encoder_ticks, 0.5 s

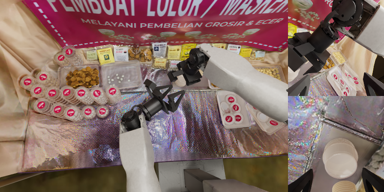R joints -37 6 55 49 58 -24 76, 570 157 63, 0 0 -100, 94 34 0, 71. L joints -17 18 9 -91 40 28 61, 462 243 195, 57 -82 0, -58 -40 71, 77. Torso joints -168. Base. Camera 273 393 775, 28 -4 -96, -3 -100 3
1632,2114,2673,2604,2709,1779,2915,71,1858,2250,2153,1007,2502,2365,2744,77,-168,0,0,2048

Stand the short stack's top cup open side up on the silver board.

1619,2137,2682,2521,2679,1801,2860,70,1858,2250,2153,1007,2502,2365,2744,78,-168,0,0,2048
